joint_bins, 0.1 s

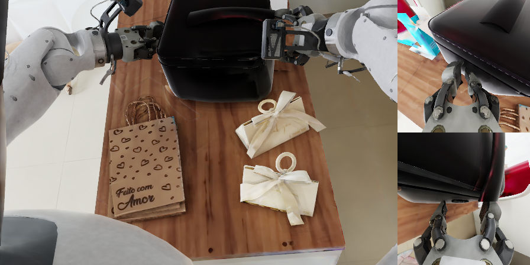R joints -7 -46 4 -57 -81 -33 -28, 633 -190 90, 49 73 -47, 74 -6 67, 76. L joints 31 -72 -49 -55 49 -38 -19, 642 40 89, 52 -78 -36, -84 -55 -1, 2. Camera -7 -202 703, 54 20 -82, 11 -98 -16

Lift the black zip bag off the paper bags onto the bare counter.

128 129 128 130 127 128 128 158 128 128 128 128 128 127 129 10
